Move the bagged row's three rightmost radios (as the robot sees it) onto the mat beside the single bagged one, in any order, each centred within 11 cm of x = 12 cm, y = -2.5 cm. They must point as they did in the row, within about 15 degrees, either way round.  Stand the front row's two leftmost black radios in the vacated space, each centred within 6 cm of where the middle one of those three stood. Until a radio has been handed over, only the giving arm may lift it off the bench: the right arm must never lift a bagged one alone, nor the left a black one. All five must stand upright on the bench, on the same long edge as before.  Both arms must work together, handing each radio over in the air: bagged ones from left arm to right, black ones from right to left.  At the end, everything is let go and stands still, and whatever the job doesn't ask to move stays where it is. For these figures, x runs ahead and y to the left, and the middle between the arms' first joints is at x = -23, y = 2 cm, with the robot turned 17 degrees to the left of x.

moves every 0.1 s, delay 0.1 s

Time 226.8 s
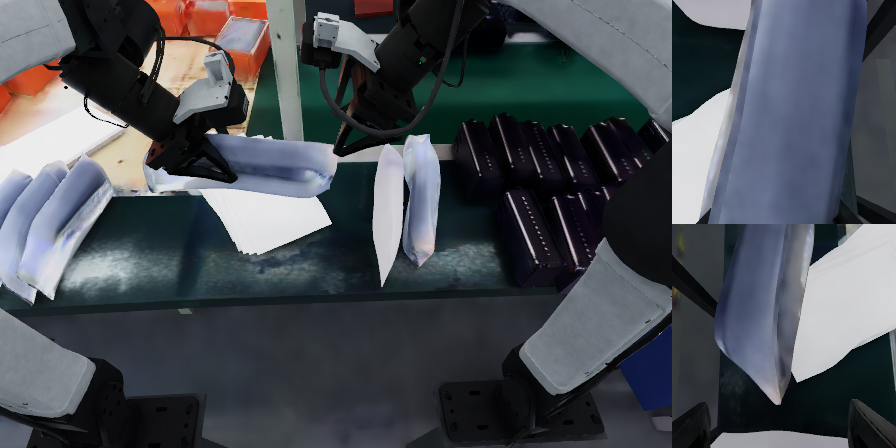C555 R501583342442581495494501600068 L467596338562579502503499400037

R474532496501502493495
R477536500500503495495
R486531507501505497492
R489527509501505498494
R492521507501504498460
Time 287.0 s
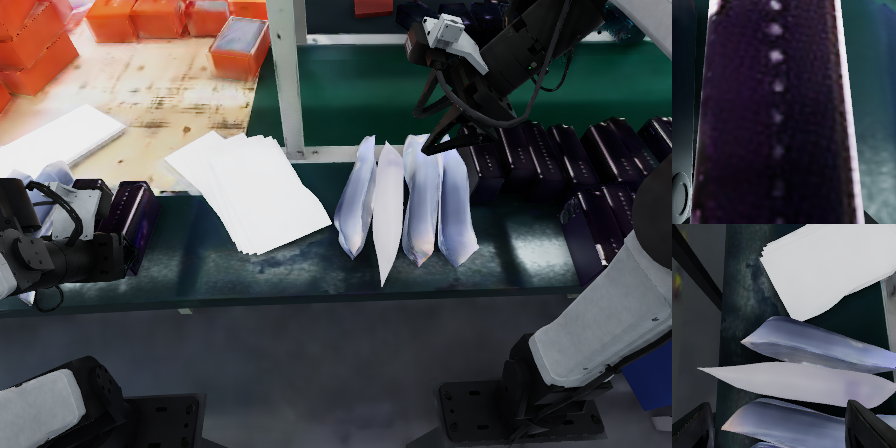C555 R528583343438578496494501600065 L416634329504579561600495499046

L490503509503498505490
L491502507502498505490
L491501506501498505490
L491501505501498504490
L491501505501498504490
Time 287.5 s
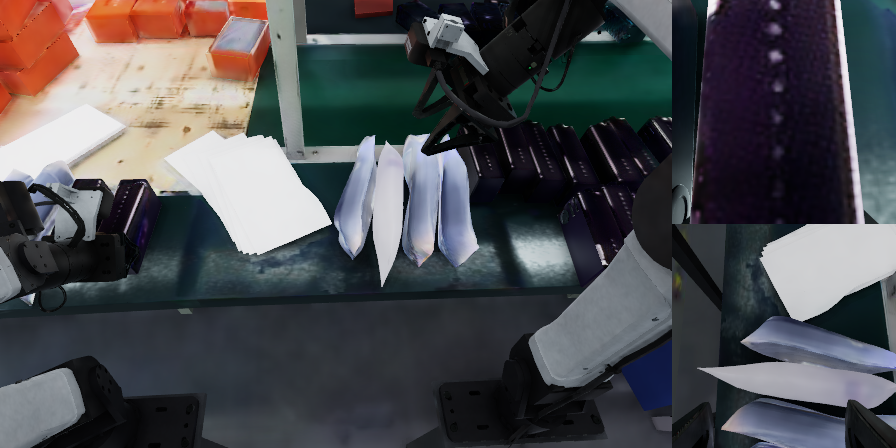C555 R528583343438578496494501600065 L416635330504578563600496499046

L491501504501498504490
L493500503500498504490
L495500502500498503490
L497499501
hold
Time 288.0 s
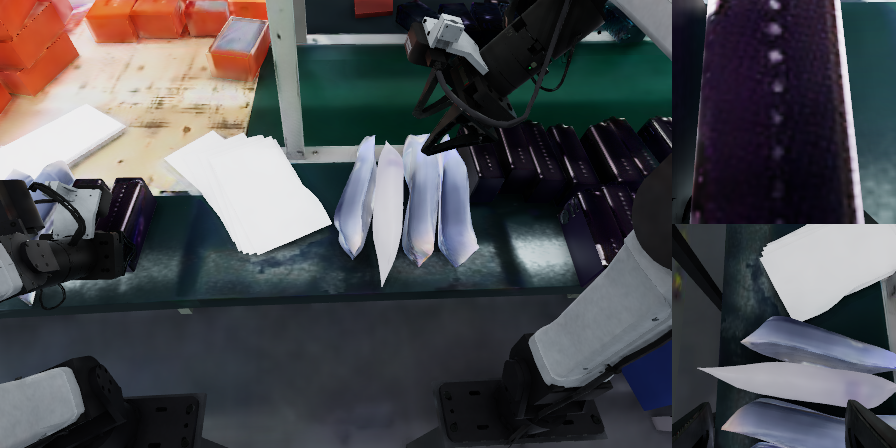C555 R527583343438578496494501600065 L414635331500577564600500501046

hold
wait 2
L501502500
L501504500
L502504500500500499514
L504504500500500499512
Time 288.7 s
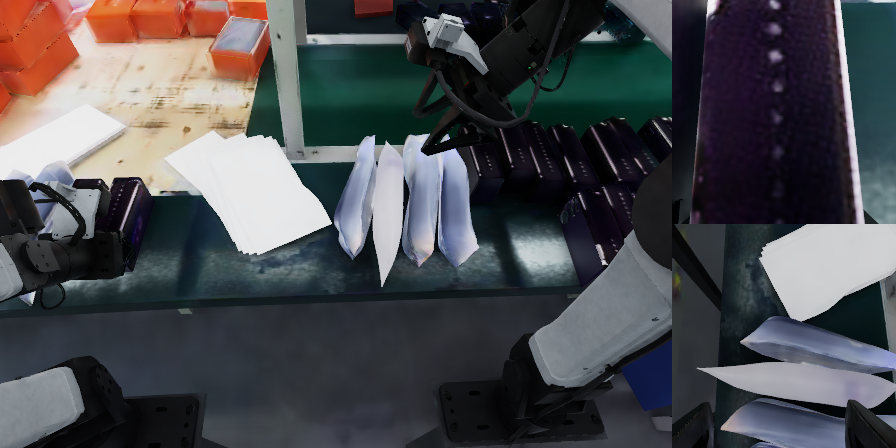C555 R527583343438578496494500600065 L413635332499577564600501501046

L504484496499500499510
L503466490
L502449487497499499500
L503444485495500498500
L507454476490500495500
